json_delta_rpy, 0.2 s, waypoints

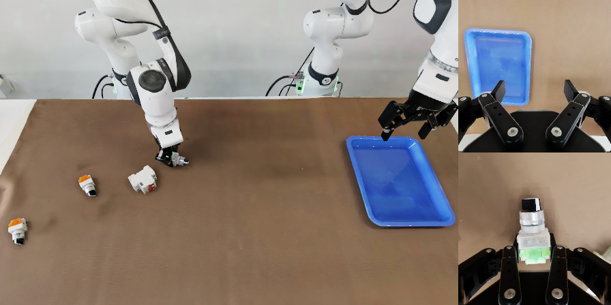R 439 -192 12, 0 2 -100, 93 -37 -1, 39. L 602 396 321, 7 -2 -100, 6 -100 2, 88. Camera 1052 -30 880, -59 3 -80, 3 100 2

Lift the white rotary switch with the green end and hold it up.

{"right": {"position": {"x": -3.8, "y": -1.6, "z": 4.0}, "rotation": {"roll": -0.2, "pitch": 0.8, "yaw": -0.1}, "grip": 0.00}}
